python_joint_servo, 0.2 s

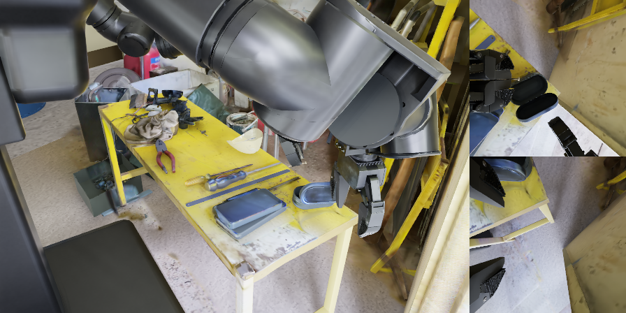R joints -44 -51 57 -74 -134 46 -63, 417 -327 47, 1 0 -100, -37 -93 0, 81. L joints -43 1 -48 -78 40 76 3, 450 -126 90, 20 -43 -88, -76 -64 14, 1. Camera -86 -667 535, 47 72 -51, 84 -55 0
right.servo_j([-0.766, -0.889, 1.002, -1.295, -2.339, 0.812, -1.103])
right.gripper.move(0.081)
left.servo_j([-0.758, 0.016, -0.845, -1.364, 0.705, 1.326, 0.050])
left.gripper.move(0.001)

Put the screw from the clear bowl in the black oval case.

right.gripper.move(0.082)
left.servo_j([-0.747, 0.010, -0.856, -1.285, 0.989, 1.163, 0.329])
left.gripper.move(0.000)
